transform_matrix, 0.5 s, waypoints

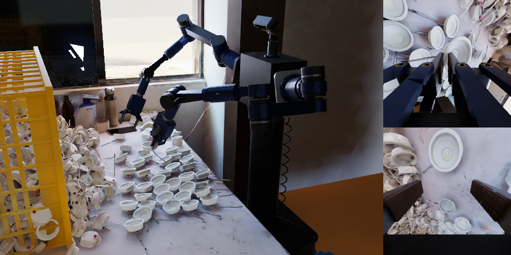R 558 -474 86, 47 27 -84, -87 2 -49, 74. L 532 25 165, 20 -50 -84, 33 -77 54, 7. Camera 933 1618 845, -32 -88 -34, -94 34 0
right matrix: 0.109 -0.874 0.474 0.558 -0.964 0.024 0.266 -0.474 -0.243 -0.486 -0.840 0.086; gripper: 0.074
left matrix: 0.921 0.331 0.205 0.532 0.389 -0.772 -0.502 0.025 -0.008 0.542 -0.840 0.165; gripper: 0.007

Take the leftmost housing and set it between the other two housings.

right matrix: 0.591 -0.757 0.279 0.572 -0.780 -0.449 0.435 -0.237 -0.205 -0.475 -0.856 0.136; gripper: 0.075
left matrix: 0.921 0.332 0.206 0.532 0.390 -0.773 -0.500 0.026 -0.007 0.541 -0.841 0.164; gripper: 0.001
